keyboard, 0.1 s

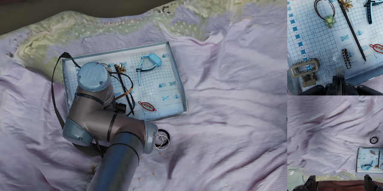R 366 940 333, -12 88 47, -98 -2 -21, 88. L -113 1302 452, 2 100 2, 100 -2 -9, 8. Camera 1396, 0 93 37, 100 0 0

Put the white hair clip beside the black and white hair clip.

L> a2 f4 w5 q3 j1 x8
